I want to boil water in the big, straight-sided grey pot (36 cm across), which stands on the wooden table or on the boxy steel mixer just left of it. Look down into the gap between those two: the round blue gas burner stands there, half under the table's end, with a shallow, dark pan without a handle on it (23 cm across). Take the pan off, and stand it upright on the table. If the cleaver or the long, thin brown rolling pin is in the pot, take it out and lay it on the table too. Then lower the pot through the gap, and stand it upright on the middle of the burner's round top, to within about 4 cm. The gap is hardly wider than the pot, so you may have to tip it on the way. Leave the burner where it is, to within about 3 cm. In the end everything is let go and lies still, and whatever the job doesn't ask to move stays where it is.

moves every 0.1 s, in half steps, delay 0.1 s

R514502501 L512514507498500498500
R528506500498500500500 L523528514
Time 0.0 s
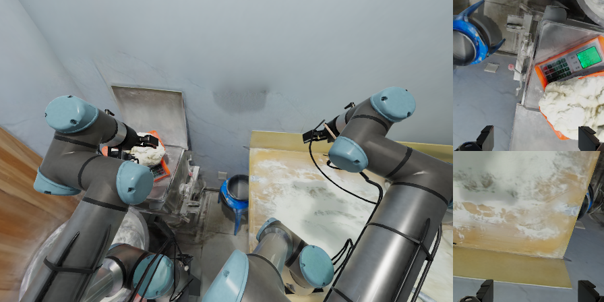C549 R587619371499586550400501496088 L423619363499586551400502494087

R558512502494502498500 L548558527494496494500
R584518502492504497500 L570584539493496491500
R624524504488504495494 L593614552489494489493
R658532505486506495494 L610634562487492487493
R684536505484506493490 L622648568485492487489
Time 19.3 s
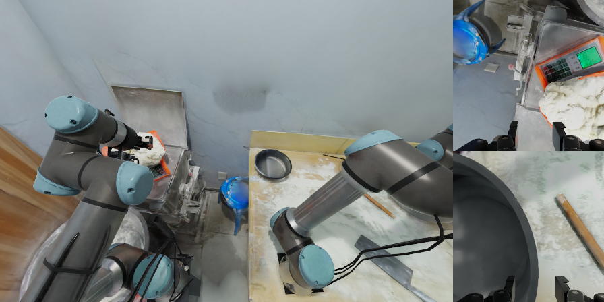C549 R728677367519598500402519502046 L423619363499586551400502494040

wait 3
R504522500
R508544499
R512574499
R516598499
R518604499
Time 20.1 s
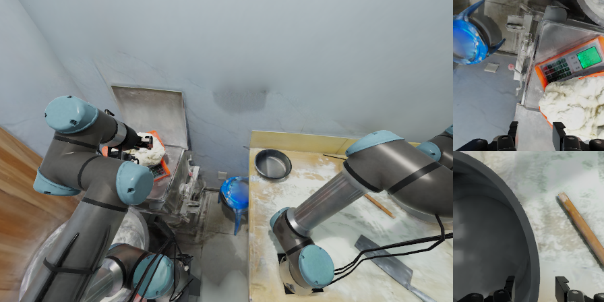C549 R729683367520598500402520502046 L423619363499586551400502494040

R518604499
R516596499
R514588499
R510564499500500500460
R506544498500500500460
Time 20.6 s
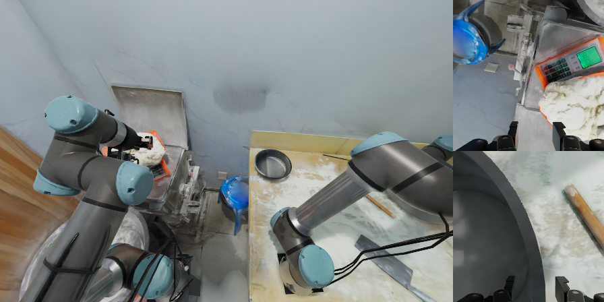C549 R732697367520598500402520502046 L423619363499586551400502494040

R504526498500500500460
R502514498
R500508500500500500463
R500504500500500500477
R498502500500500500488
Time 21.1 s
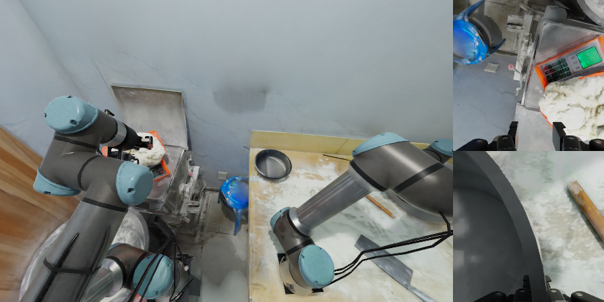C549 R732700367520598500402520502013 L423619363499586551400502494040

R498502500498500500488
R498502500498500500488
R498500500
R498480500
R498462500
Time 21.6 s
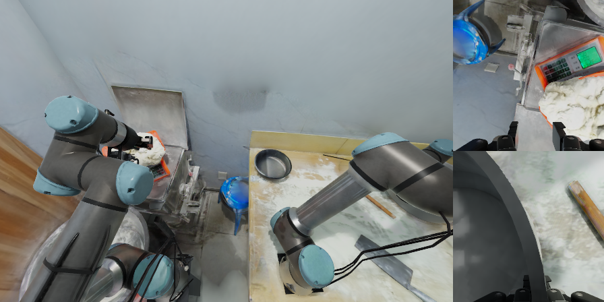C549 R732700367520598500402520502013 L423619363499586551400502494040

R498428500
R500394500
R502368502
R502352502
R502362502
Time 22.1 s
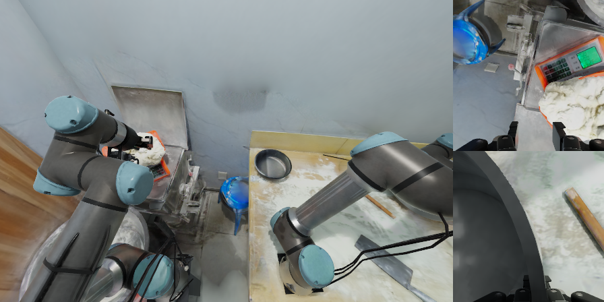C549 R732691367519598499402519502013 L423619363499586551400502494040

R502376502
R502410502
R500438502
R500460502
R500474502
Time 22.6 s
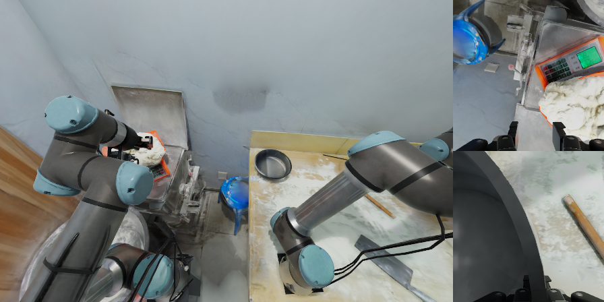C549 R732676367519598499402519502013 L423619363499586551400502494040

R502480502
R502484500
R502486500
R502490500
R500494500
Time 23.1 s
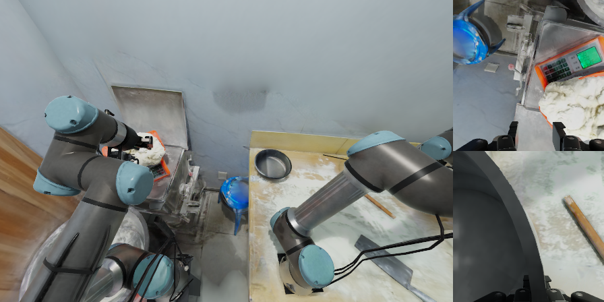C549 R732674367520598499402520502013 L423619363499586551400502494040

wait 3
R500504500
R500504500
R500504500
R500504500
R500504500
R500504500
R486504503
R474502506
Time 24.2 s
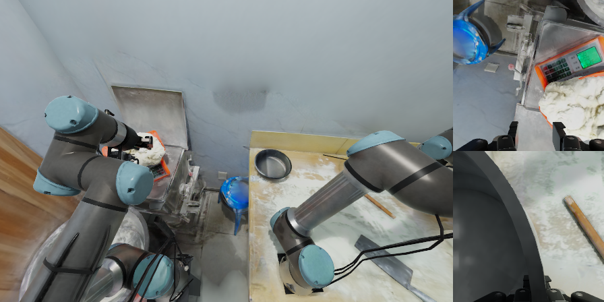C549 R732673367520598499402520502013 L423619363499586551400502494040

R445498510502502502490
R423490515
R386488522
R356486528502504502490
R331484535
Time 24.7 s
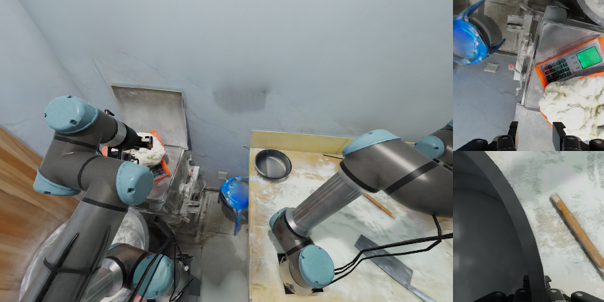C549 R721673369519598500402519503013 L423619363499586551400502494040

R315484535
R307484537500504502490
R301484536
R299486536500504502490
R297486536500504504490
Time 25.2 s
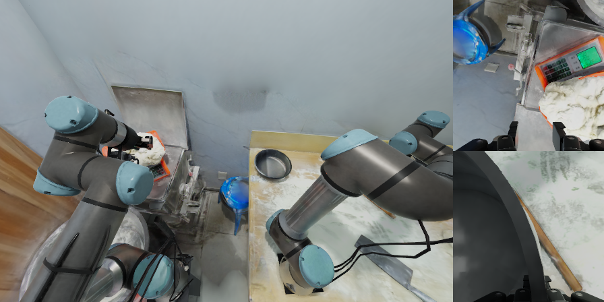C549 R693671375518598500402518505013 L423619363499586551400502494040

R297486536
R297486536500504504490
R297486536
R297486536500506502490
R297486536
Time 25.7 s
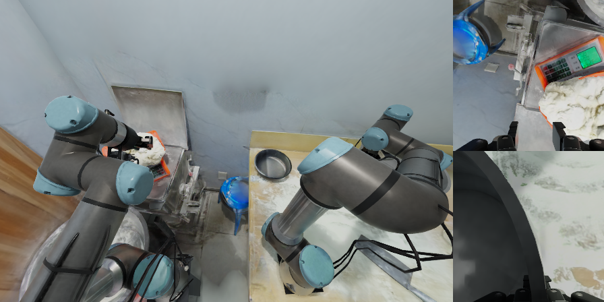C549 R662670381516599499401516507013 L423619363499586551400502494040

R297486536500506502490
R297486536
R297486534500504504490
R297486534
R297486534500504504490
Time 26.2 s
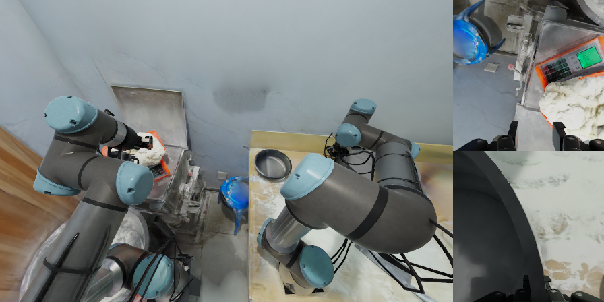C549 R632668387515599499401515509013 L423619363499586551400502494040

R297486534
R297486534500506502490
R297486534
R299486536500506502490
R299484536
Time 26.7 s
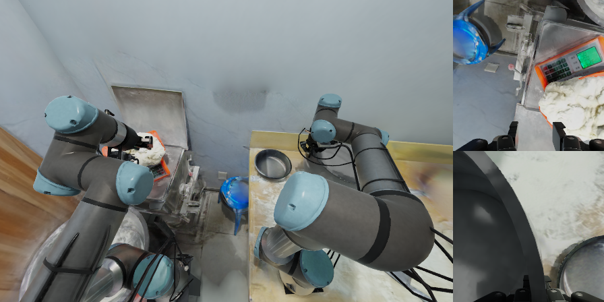C549 R604666392513599498402513511013 L423619363499586551400502494040

R299486536500504502490
R299486536500504504490
R297486536
R297486536500504504490
R297486536
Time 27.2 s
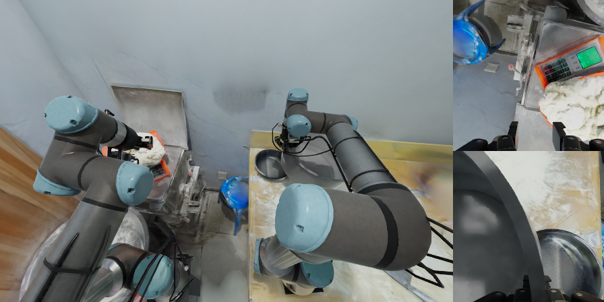C549 R571664399511599498402512514013 L423619363499586551400502494040

R297484536500504504490
R297482536500504506490
R297478534501504510490
R297474534501504514490
R297468532503504518490
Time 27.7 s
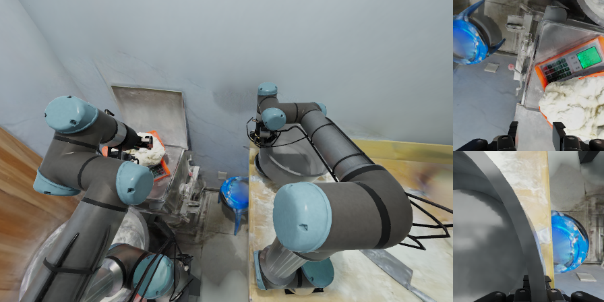C549 R544662404509600498402509515013 L423619363499586551400502494040

R297464532502502522490
R297458530504502526490
R299452530504500530490
R300448528504500534490
R300446528504500536490
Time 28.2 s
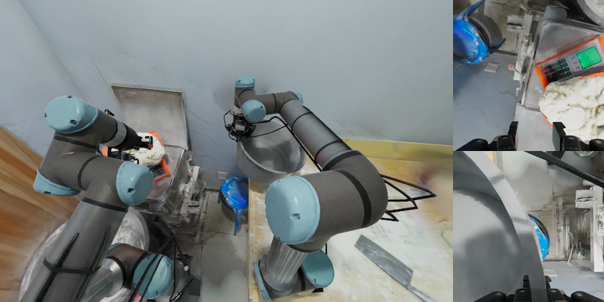C549 R510656410495600501402495517013 L423619363499586551400502494040

R300448528505500538490
R298454528505500538490
R300476528507500543490
R302500529507500547490
R324546524507500549490
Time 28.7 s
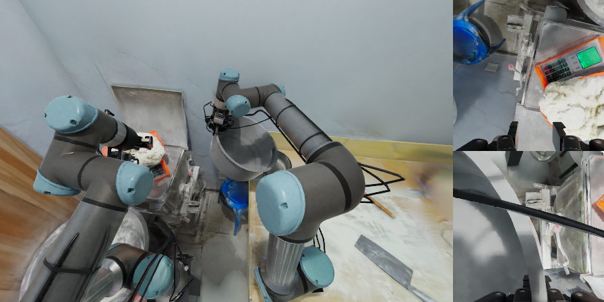C549 R480651415475597504405474516013 L423619363499586551400502494040

R346586522507500551490
R389624514507500545490
R421650511505500538490
R456662505504500530490
R480668503502500522490
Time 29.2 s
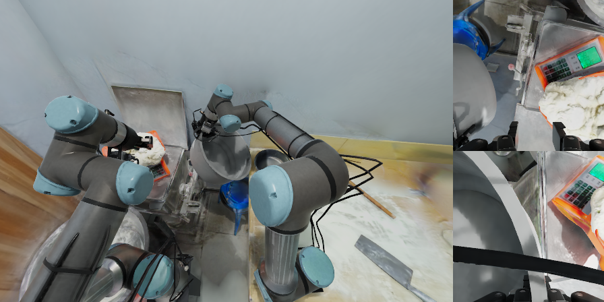C549 R461666418453588507413452515013 L423619363499586551400502494040

R498666502501500512490
R510662501
R518658501500500496490
R524654502499500490490
R530650500497500484490
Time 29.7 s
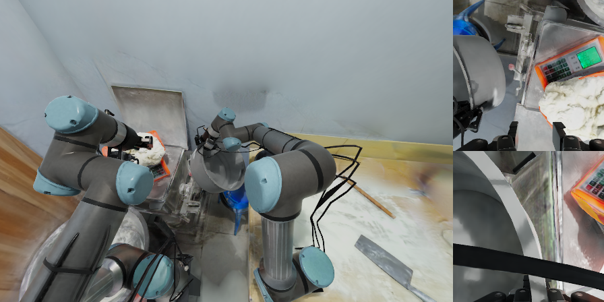C549 R461691418449586508415449515013 L423619363499586551400502494040

R534646500495500480490
R536644500496500476490
R538642501494498472490
R542640499494498468490
R544638499494498464490
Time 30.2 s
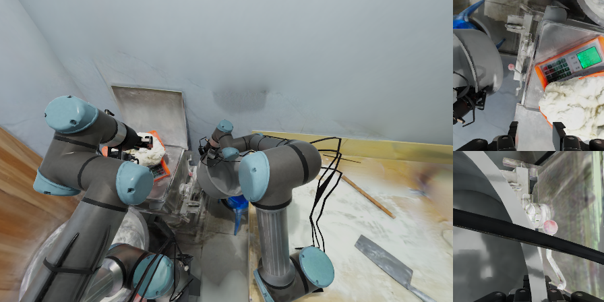C549 R467713418460592506410460516013 L423619363499586551400502494040

R546634501495500462490
R546632501495500462490
R548630501493500461490
R550628501493500461490
R552626504491500461490
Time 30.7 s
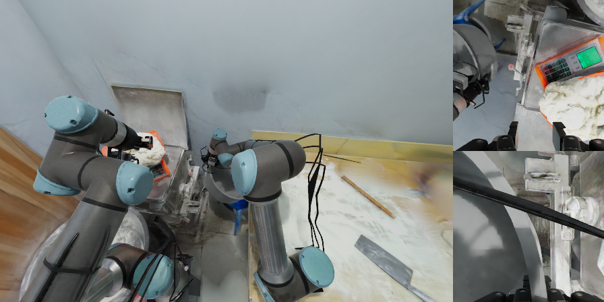C549 R474734419479598503404479516013 L423619363499586551400502494040

R552624506491500461490
R554622506489500461490
R556620508488500463490
R556620508488498463490
R556620508488498463490
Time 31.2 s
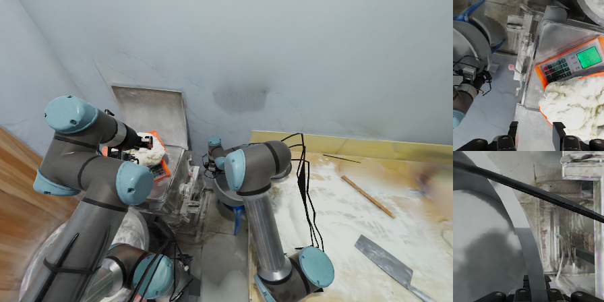C549 R481750419497600498401497517013 L423619363499586551400502494040

R554618508488498465490
R552616508488500465490
R542602507492500473490
R530590504493500480490
R520574503497500488490
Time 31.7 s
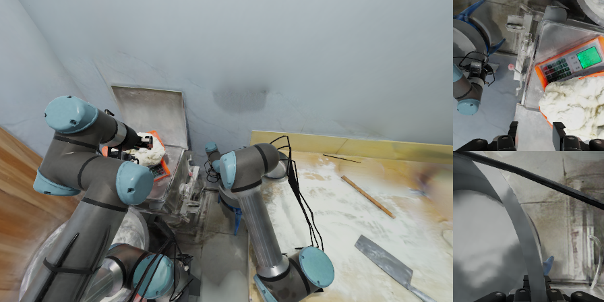C549 R489769421516598492403517516013 L423619363499586551400502494040

R510562501499500492490
R506542500
R502526500
R502514500
R500506500
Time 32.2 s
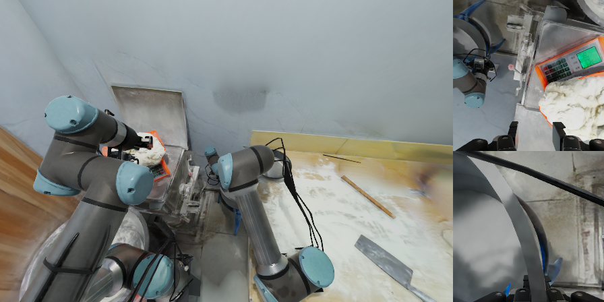C549 R490776421519598492403520516013 L423619363499586551400502494040

hold
hold
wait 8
R502500498498500500534
R502500498498500500534
R502500498498500500534
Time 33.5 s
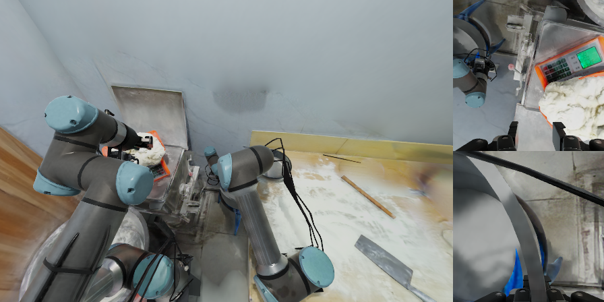C549 R490777421519598492403520516013 L423619363499586551400502494040

R502500498498500500534
R502498498498500502529
R502494500500500502514
R496470502
R492446503
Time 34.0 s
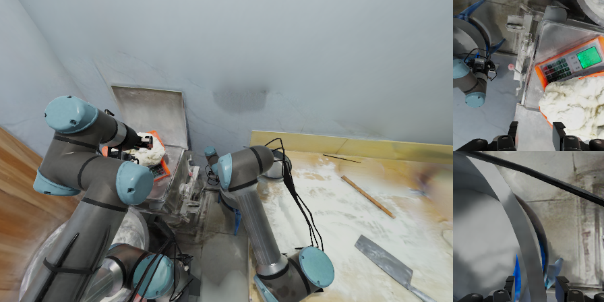C549 R490777421519598491403520516046 L423619363499586551400502494040

R483406507
R479376509
R478342506502500504500
R478318506505500508500
R480300505507500513500
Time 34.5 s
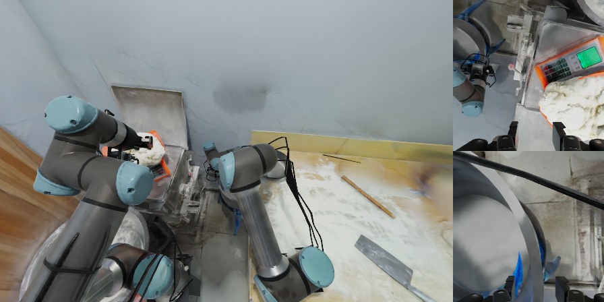C549 R488760422518598492403519516046 L423619363499586551400502494040

R484290501507500515500
R486286497507500517500
R488282497507500517500
R488282497509500519500
R488282497509500519500
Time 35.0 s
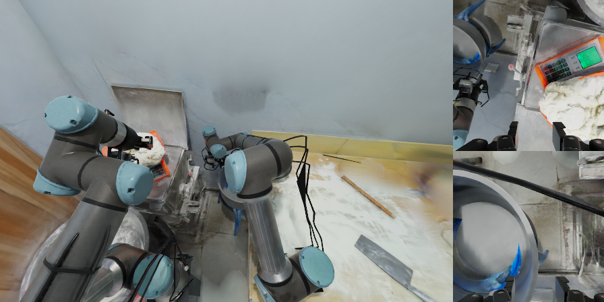C549 R485729423510599495402510516046 L423619363499586551400502494040

R490298497509500517500
R490314497507500515500
R492348499507500513500
R494380500505500510500
R496420500504500506500
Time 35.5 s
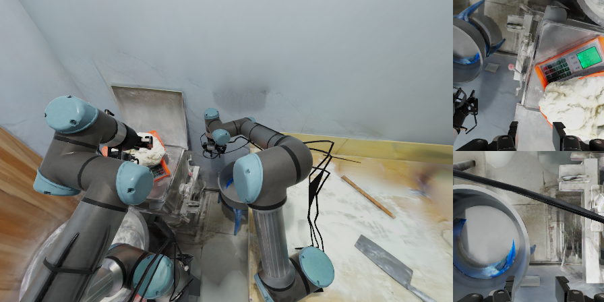C549 R484702422502600499401502517046 L423619363499586551400502494040

R498450500
R498472500
R498484500
R500492500
R500494500
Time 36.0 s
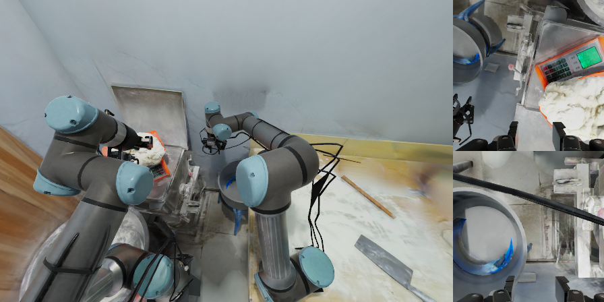C549 R484696422500600500401500517046 L423619363499586551400502494040

hold
hold
hold
hold
hold
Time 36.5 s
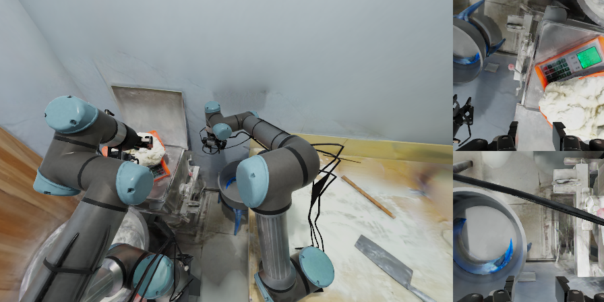C549 R484695422500600500401500517046 L423619363499586551400502494040

hold
hold
hold
hold
hold
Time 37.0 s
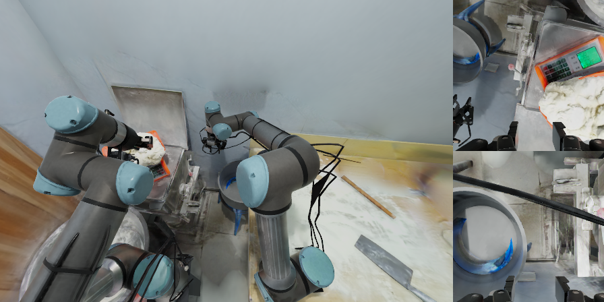C549 R484695422500600500401500517046 L423619363499586551400502494040

hold
hold
hold
hold
hold
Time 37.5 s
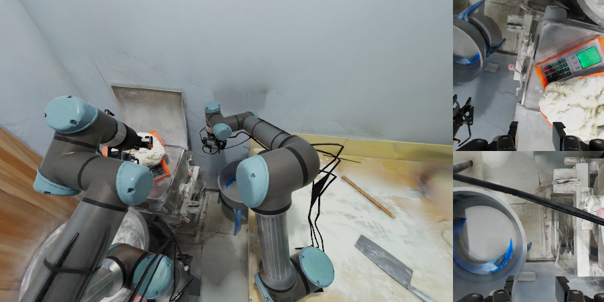C549 R484695422500600500401500517046 L423619363499586551400502494040

done
